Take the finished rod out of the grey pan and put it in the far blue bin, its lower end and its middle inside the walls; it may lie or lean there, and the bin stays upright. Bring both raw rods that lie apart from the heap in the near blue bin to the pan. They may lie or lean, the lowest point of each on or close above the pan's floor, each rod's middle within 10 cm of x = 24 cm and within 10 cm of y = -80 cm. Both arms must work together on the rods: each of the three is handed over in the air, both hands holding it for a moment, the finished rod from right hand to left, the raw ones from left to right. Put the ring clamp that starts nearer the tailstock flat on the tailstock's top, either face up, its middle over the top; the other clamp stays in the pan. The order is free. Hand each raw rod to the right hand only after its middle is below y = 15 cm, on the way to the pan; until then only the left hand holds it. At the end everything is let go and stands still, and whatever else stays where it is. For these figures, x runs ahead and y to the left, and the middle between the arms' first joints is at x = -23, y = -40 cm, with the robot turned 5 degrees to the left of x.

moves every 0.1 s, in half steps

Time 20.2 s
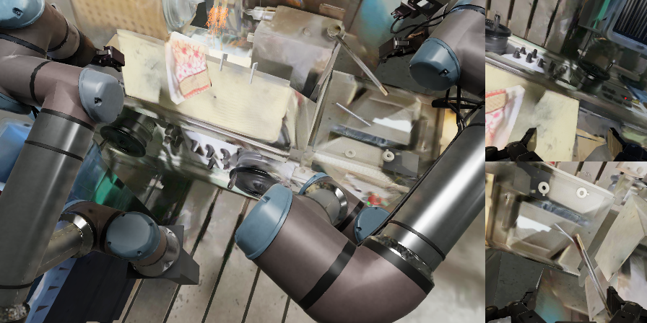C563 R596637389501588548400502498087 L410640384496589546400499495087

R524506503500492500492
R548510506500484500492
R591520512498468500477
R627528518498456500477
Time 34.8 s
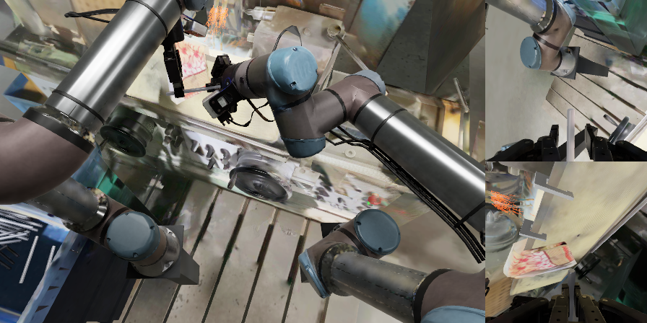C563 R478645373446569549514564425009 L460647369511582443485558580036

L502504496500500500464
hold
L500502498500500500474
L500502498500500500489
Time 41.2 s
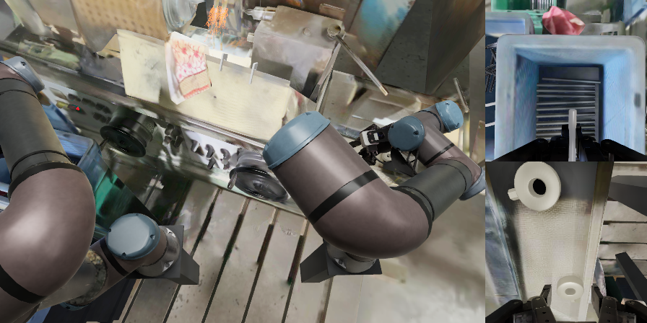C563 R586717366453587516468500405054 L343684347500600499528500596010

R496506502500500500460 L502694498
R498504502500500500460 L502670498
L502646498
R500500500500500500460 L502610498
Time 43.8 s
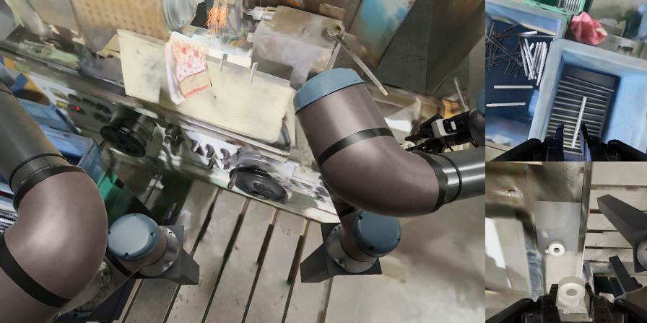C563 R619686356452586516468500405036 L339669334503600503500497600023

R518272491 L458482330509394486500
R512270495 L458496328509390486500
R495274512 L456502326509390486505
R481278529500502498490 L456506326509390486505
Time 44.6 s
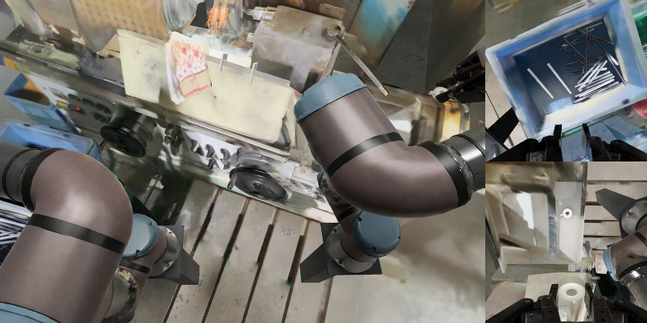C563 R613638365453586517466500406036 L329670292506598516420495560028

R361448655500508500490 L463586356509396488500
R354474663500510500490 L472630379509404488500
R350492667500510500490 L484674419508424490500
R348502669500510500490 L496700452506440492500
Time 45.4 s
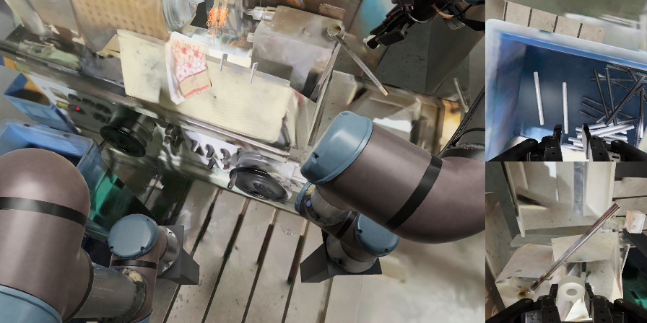C563 R579635405454587520459500409036 L325710276502597524400500508028

R344510670502508500490 L516708507502490498500
R344510672502510500490 L516690507
R346510672502510500490 L514652505
R346512672500510500490 L510620504
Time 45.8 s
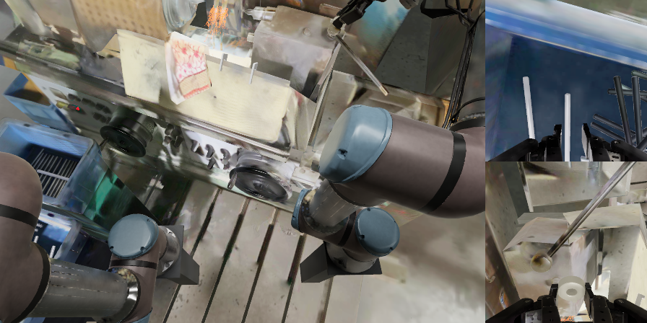C563 R560636426455587522455500410036 L326733277502597524400500505028

R346516672500510500490 L508580504
R348520669500510500490 L506548502
R373556640500508500490 L504526502
R399590611500506500490 L502512502
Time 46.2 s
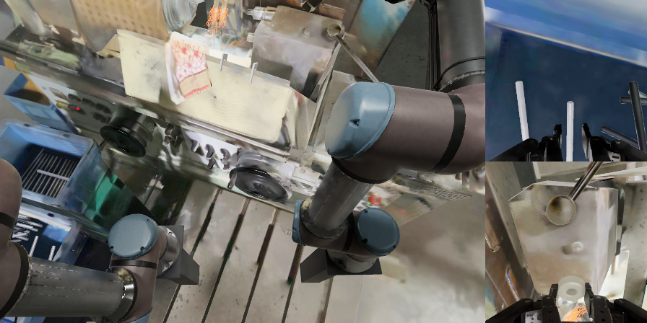C563 R543639446456587524452500412036 L327741277502597525400500505028

R435606571 L502506502
R462612542
R481596521
R492576508
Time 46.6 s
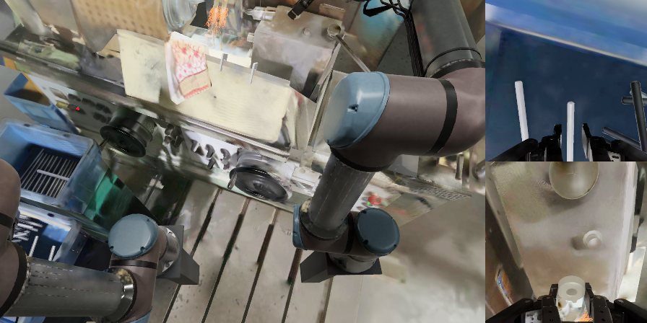C563 R537652452456587524451500413036 L327742277502597525400500505028

R496550504
R500530502
R500516500
R502508500
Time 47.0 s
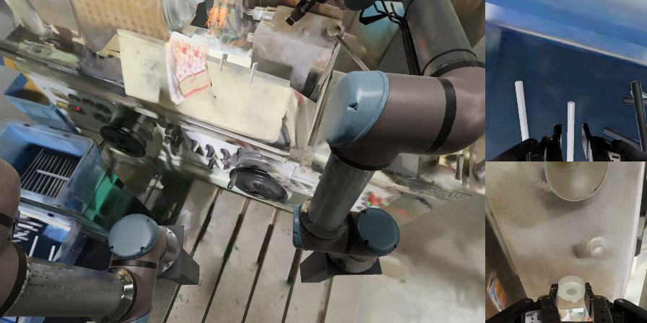C563 R536656453456587524451500413036 L327742277502597525400501505028

R502504500
hold
hold
hold
R502500500500500500518 L500508498
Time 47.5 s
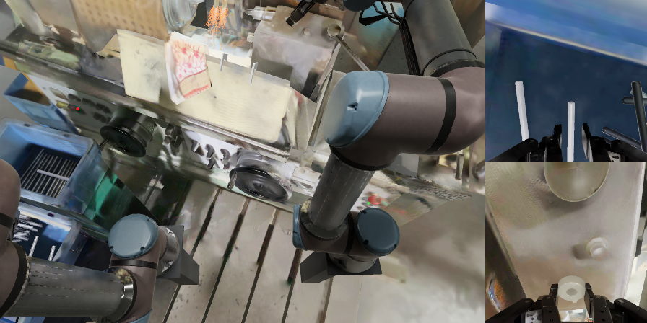C563 R536657453456587524451500413036 L327742277502597525400501505028

R502500500500500500518 L500518496
R502500500500500500518 L500526496
R502500500500500500518 L500532494
R502500500500500500518 L500526496
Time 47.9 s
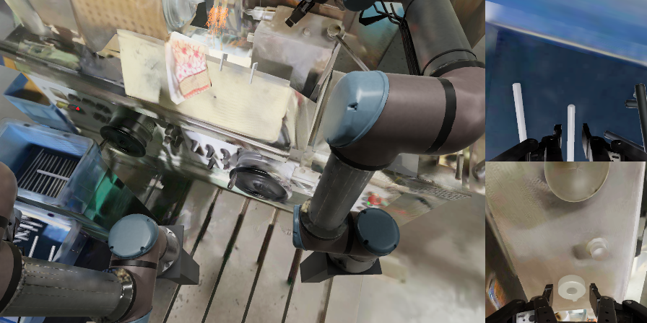C563 R537657453456587524451500413051 L327744277502597525400501505028

L500520496
L500512498498500500471
L500508498498500500471
L500506498498500500471
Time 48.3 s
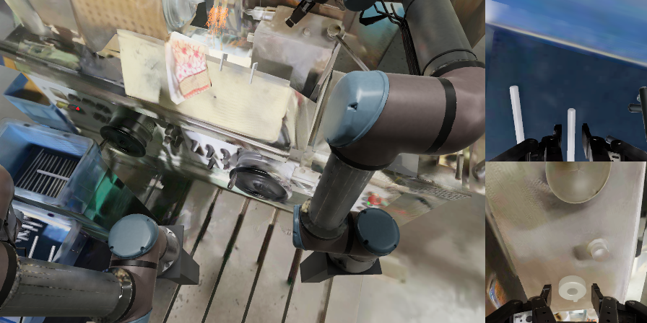C563 R537657453456587524451500413054 L327746277502597524400501505023

L500504500
L500504500500500500481
L500502500500500500492
L500502500500500500491
R504476498 L498478498500500500492
R508454496 L496454498
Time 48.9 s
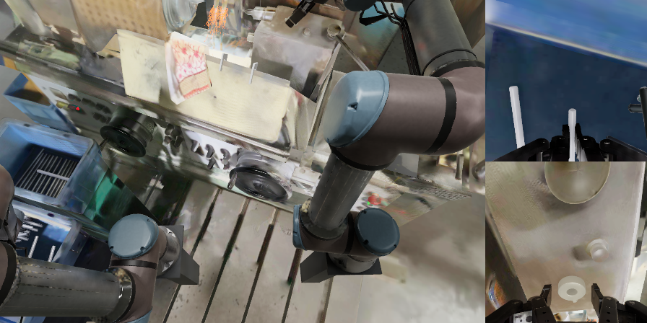C563 R537657453456587524451499413054 L327745277502597524400501505009

R509416482504498500500 L494414496
R512382467506496498500 L490382496
R498382422514490493500 L490346494498504500492
R484388381520484489500 L490320494498508498492
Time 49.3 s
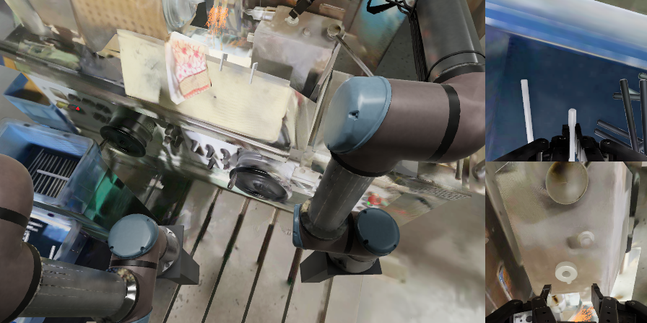C563 R538645448457586525453502412054 L326733276502597524400501505009

R469416343527478485492 L492298494496512496492
R453444316531472482492 L492282492496514496492
R443464303535470482489 L494272494494516494492
R438478295537468480490 L494266494494518494492
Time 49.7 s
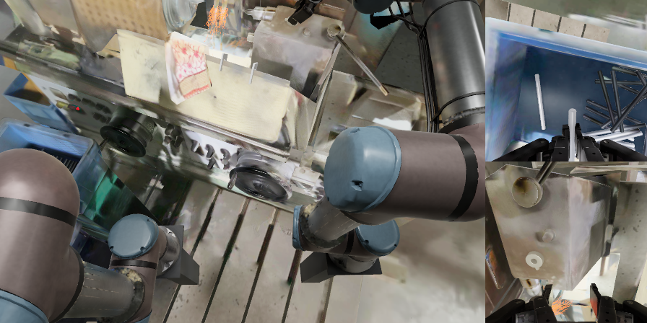C563 R533637428459586531462516409048 L325708276505597522401503510009

R426486295537466480491 L500264502494520494492
R418492298539466480495 L509264512494522492492
R399498309539464478494 L526272535492528490492
R385502317541464478500 L543280556489532488491
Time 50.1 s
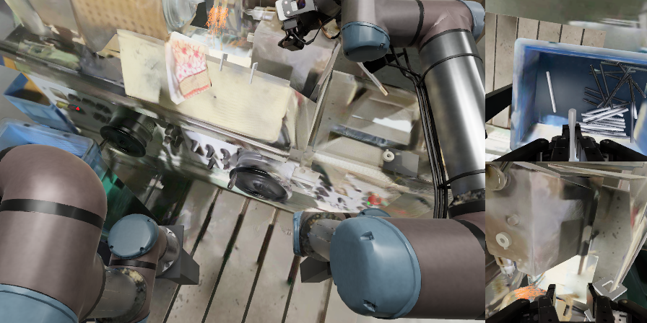C563 R523635404461584539478533408042 L325680277511598519402507519009

R366510332541464478494 L568308589487538487492
R352514343543464478500 L590332614485542485492
R339518361541464480500 L609370639485546483492
R330520374541464480500 L621402654483548483492
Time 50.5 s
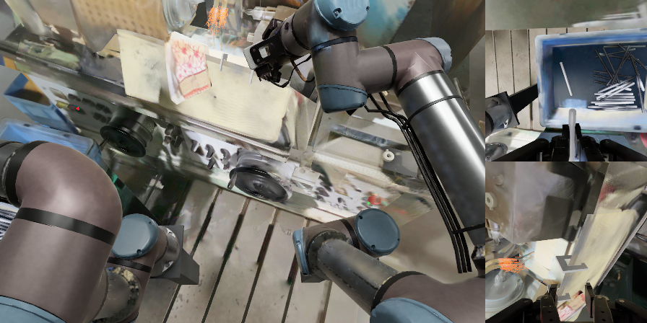C563 R505637385463580547495549413037 L335660290520597511407515535009

R339520394537468482500 L632432666483548483492
R349518407533472484500 L636454674483548483492
R378516428527478487500 L641468678483548483492
R403514445522482491500 L641476680483548483492
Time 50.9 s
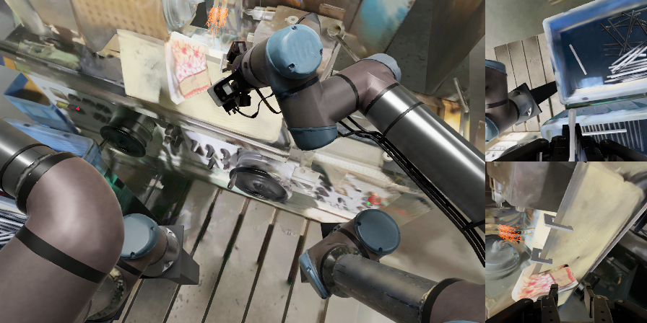C563 R488639374462575554510561421036 L351653311528596499418524551009

R436508463514488493500 L643480679483548483492
R461506478508492498500 L645482679483548483492
R477504487504496498500 L650482673483550483492
R490502494 L658482669483550481492
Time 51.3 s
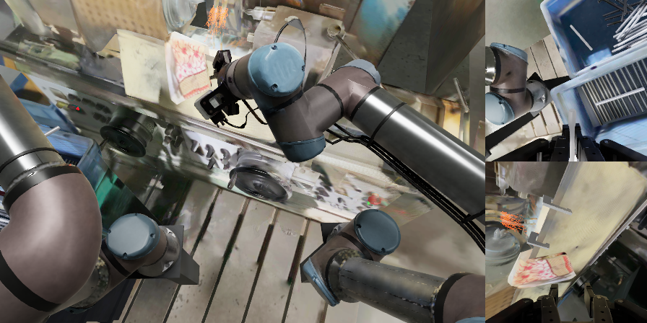C563 R482640370461574555514564424036 L368651333534593486432534565009

R494500498 L670482654483550481492
L681482642483550481492
L694482623483550481492
L703484608483550481492
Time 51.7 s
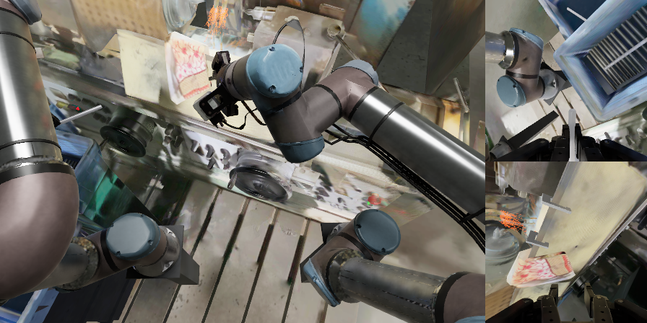C563 R481641370461574555514564424036 L389649351537589472450544575009

L713484590483550481492
L720484576485548483492
L723486563485544483492
L727486555487540485492
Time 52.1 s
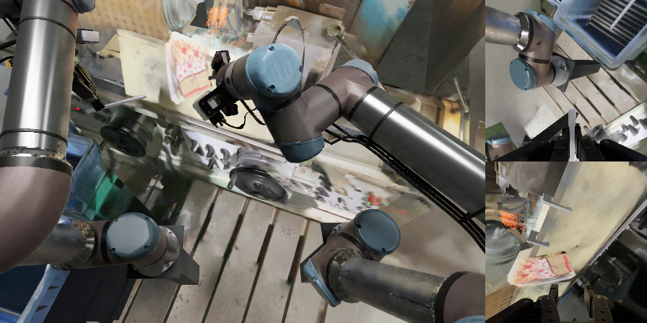C563 R481640370461574555514564425036 L412647360537584461467551579009

L727488551489534486492
L727490547490528490492
L708494542494520492492
L690496539496514496492
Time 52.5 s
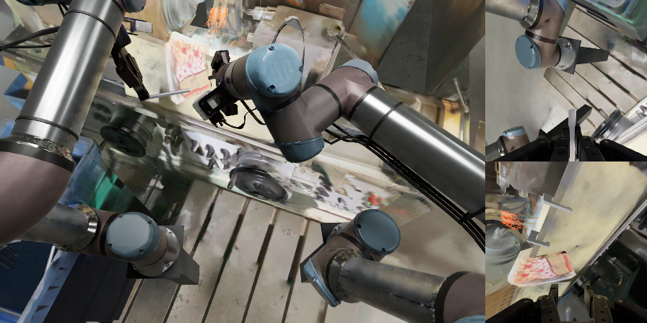C563 R481640370461574555514564425036 L441646367535580451482557580009

L654498531498510496492
L621498524
L581498516
L551498510
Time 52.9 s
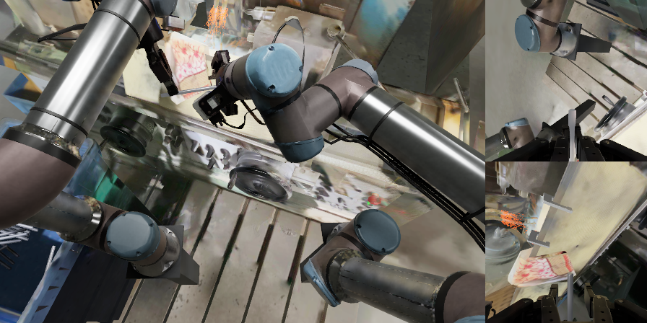C563 R481640370461574555514564425036 L457646369534579450485558580009

L528498507
L514500503
L508500504
L504500504
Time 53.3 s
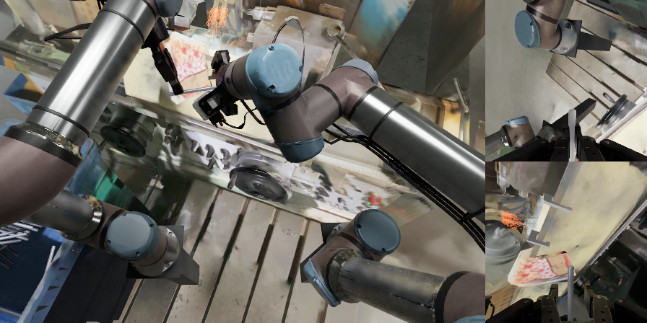C563 R481640370461574555514564425036 L459646370534579449485558580009

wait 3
R490518510
R481536523
R475548531
R474554535
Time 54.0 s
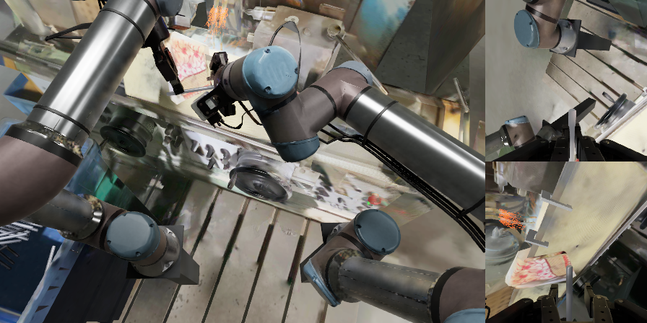C563 R479643372461574555514564425036 L460646370534579450485557581009

R479542529
R487528521
R493516512500500500463
R494510506500500500463
